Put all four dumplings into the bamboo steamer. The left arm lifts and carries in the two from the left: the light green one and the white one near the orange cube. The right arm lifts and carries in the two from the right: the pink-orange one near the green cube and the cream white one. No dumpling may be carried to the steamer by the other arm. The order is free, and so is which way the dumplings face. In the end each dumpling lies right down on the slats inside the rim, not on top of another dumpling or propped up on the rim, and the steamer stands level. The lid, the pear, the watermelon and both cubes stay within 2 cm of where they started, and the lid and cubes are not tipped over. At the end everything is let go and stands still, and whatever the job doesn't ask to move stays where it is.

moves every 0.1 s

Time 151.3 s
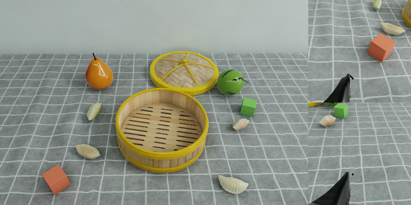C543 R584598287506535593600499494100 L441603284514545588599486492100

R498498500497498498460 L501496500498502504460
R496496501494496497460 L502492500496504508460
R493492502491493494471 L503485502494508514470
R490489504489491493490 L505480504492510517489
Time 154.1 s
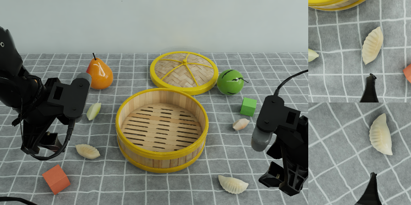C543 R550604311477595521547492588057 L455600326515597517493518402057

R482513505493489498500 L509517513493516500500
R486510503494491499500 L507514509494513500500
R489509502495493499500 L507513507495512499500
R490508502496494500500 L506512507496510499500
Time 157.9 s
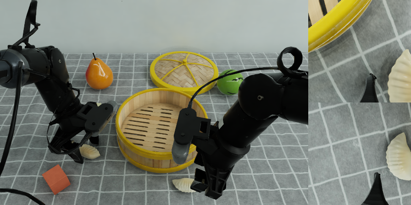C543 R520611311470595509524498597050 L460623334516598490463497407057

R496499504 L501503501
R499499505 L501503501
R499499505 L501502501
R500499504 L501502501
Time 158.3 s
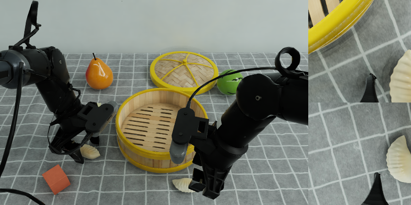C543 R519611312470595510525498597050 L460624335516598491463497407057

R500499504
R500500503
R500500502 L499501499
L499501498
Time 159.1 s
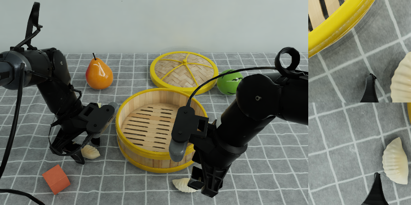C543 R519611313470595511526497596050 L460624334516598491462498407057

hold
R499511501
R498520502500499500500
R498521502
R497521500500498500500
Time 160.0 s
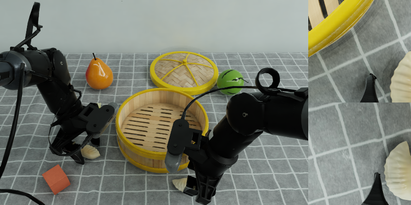C543 R517621314470595512524496597050 L460624334516598491462497407057

R498511498
R498511499
R498510499
R498510499
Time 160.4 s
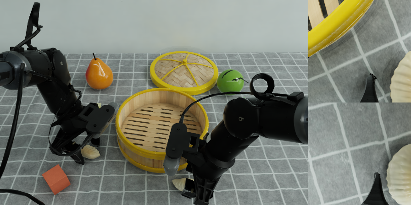C543 R517623315469594512524496597050 L460624334516598491462497407057

R499507498
R499504497
R499503497
R500502497
R500502497
R500502497
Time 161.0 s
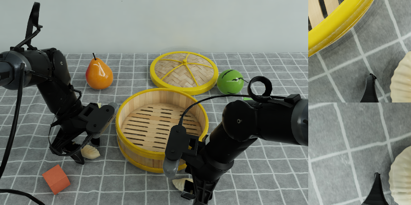C543 R517624314469594512524496597050 L460624334516598491462497407057

R500502498
hold
hold
hold
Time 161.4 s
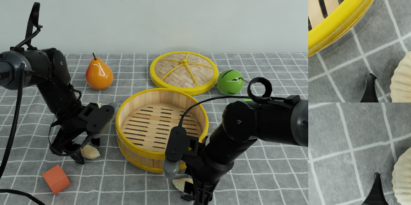C543 R517625314469594511524497597050 L460624334516598491462497407057

hold
hold
R500500500500500500460
R500500500500500500460
R500500500500500500465
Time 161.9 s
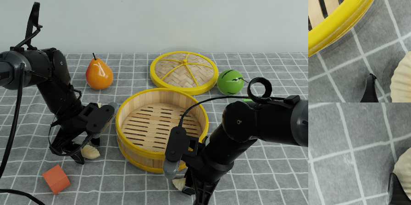C543 R517625314469594511524497597024 L460624334516598491462497407057

R500500500500500500476
R500500500500500500477
R500500500500500500477
R501486500
R503473500
R504453503501505501490
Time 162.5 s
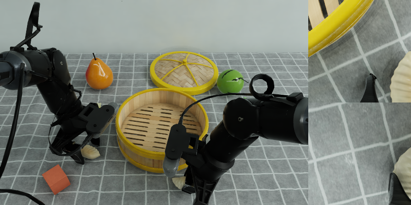C543 R516621314469594511524497597024 L460624334516598491462497407057

R505437507502510501490
R505438514502517501490
R505444518502522500490
R505457520501524500490
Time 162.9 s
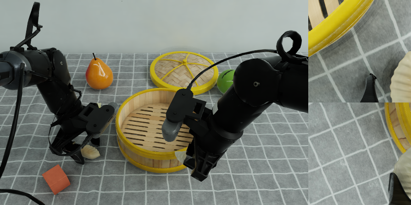C543 R516604318470594517540496591024 L460624334516598491462498407057

R504465522501525500490
R503473522501525500490
R502479523501525500490
R501487524500525500490
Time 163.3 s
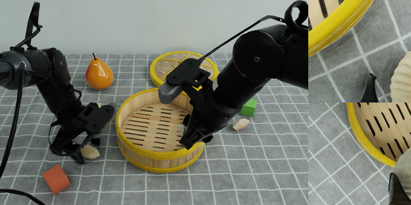C543 R516595325476593526564495577024 L460624334516598491462498407057

R500492524500524500490
R499496524500524500490
R499498525500524499490
R499501525500525499490
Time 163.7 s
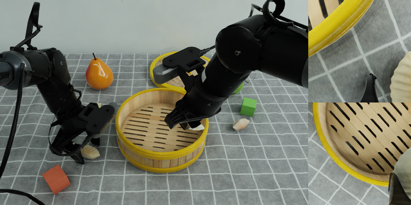C543 R515595333483594531582496557024 L460624334516598491462498407057

R500504526500525499490
R500508526500525499490
R500510526500525499490
R500514527500525499490
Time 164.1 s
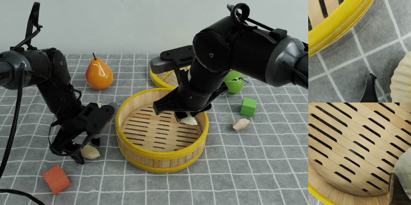C543 R514600341493594533594495533024 L460624334516598491462498407057

R500517527500525499490
R500522526500523499490
R501523523500521499490
R502521519500517499490
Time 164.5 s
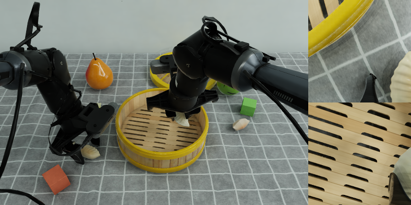C543 R513609349502595532599495510024 L460624334516598491462498407057

R503517515501513499490
R503512511501510499490
R503509509502507499490
R503506509502505499490
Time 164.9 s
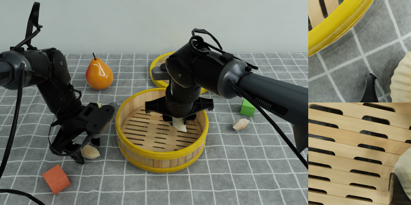C543 R513616351506595530600494500024 L460624334516598491462498407057

R502504508502504499490
R501502509502504499490
R501498507503503500490
R502499506502502499490
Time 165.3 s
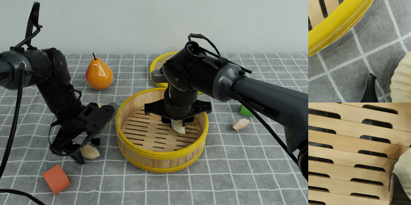C543 R512619352507595530600493498024 L460624334516598491462498407057

R503500506
R503502506
R502499506
R502496506503501500490
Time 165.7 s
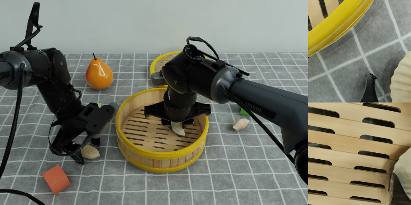C543 R512620352508595529600493498024 L460624334516598491462498407057

R502495506503501500490
R503495506503501500490
R503495505
R504495504
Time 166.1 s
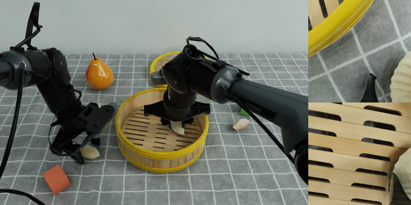C543 R512620353507595530600493498024 L460624334516598491462498407057

R503496503
R502496503
R501496502
R501497501
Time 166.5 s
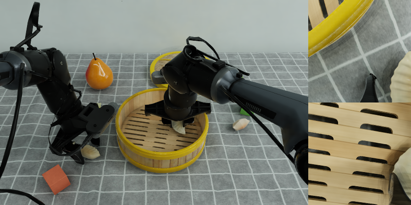C543 R513620354508595531600492497024 L460624334516598491462498407057

R501497501
R500497501
hold
hold
hold
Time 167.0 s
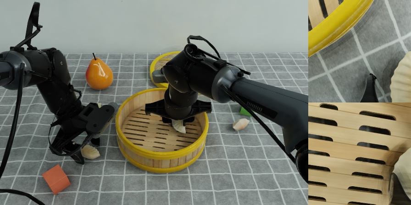C543 R513620354508595531600493497024 L460624334516598491462498407057

R500499500500500500533 L500500500500500500460
R500499500500500500533 L500500501500500500460
R500497500500500500526 L500500500500500500460
R499497499500500500506 L500500500500500500476
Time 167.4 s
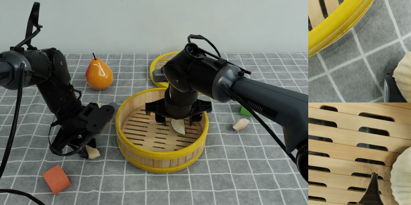C543 R513619354508595532600493497055 L460624334516598491462498407023

R500489498 L500500500500500500477
R501481496501501501500 L500500500500500500477
R507469495503506504500 L500486501503500499477
R512460494504510506500 L500472502506500498490
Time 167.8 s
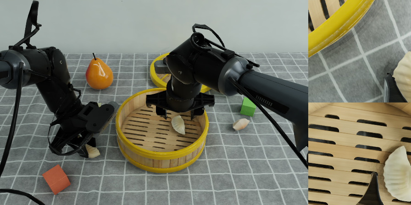C543 R514611354506594535600496493055 L460622335516598493462499407023

R516469495503513506500 L504461503509496497490
R519480496501513505500 L506457503509492496490
R519490496500513504500 L508458503509489495490
R521495497499514504500 L515460504508485494490
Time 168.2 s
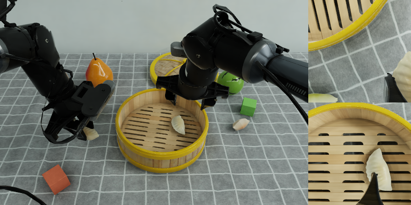C543 R519602353505593537598503479055 L462608336519598506469511406023

R523496497500515505500 L520461505507482492490
R518498499500512504500 L519471504505485493490
R520499500500513504500 L522473507504483492490
R522501500499514505500 L526473510503480492490
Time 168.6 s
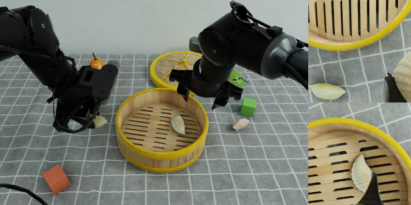C543 R526600353506593536593508464055 L467599337522597514486517402023

R526503500499517505500 L531475512502476491490
R528505501499518506500 L533479513500475491490
R528508500498518506500 L532489513498475493490
R528510500497518506500 L531498513495475494490
